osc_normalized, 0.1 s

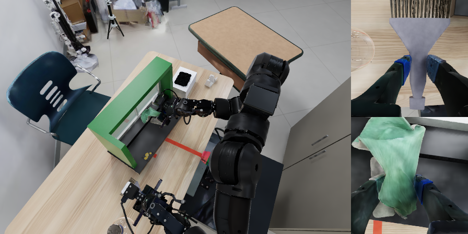R 343 -60 100, 63 2 -78, 3 -100 0, 30. L 226 293 120, 50 -8 -86, -6 -100 6, 20. Camera 66 328 902, 22 -45 -87, -90 -44 0

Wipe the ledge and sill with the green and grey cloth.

[0.013, 0.106, -0.003, 0.013, -0.006, 0.060, 1.00, 0.000, 0.000, 0.000, 0.000, 0.000, 0.000, 0.90]
